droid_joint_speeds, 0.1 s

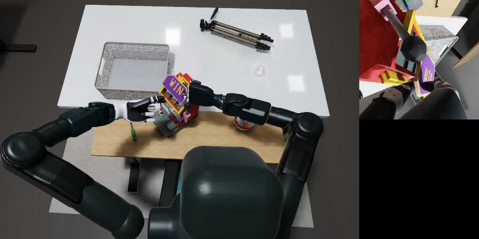R joints -89 -42 84 -4 -68 0 -7, 500 55 303, 49 61 -63, -33 79 52, 4, tips -32 69 212, -23 93 205, -28 67 143, -46 80 131, -69 90 130. L joints -123 74 -132 -20 -145 15 -5, 413 128 392, 34 -94 9, 25 0 -97, 34, tips 6 65 219, 1 119 214, 16 73 152, 34 84 140, 58 94 142. Camera 22 49 1137, 39 3 -92, 3 -100 -1

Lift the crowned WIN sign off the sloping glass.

[0.11, -0.12, -0.23, -0.31, 0.41, 0.23, 0.04, 1.00, 0.000, 0.000, 0.000, 0.000, 0.000, 0.000, 0.000, 0.000, 0.000, 0.000, 0.000, 0.000, 0.000, 0.000, 0.000, 0.00, 0.00, -0.01, 0.00, 0.00, 0.00, 0.00, 0.68, 0.000, 0.000, 0.000, 0.000, 0.000, 0.000, 0.000, 0.000, 0.000, 0.000, 0.000, 0.000, 0.000, 0.000, 0.000]
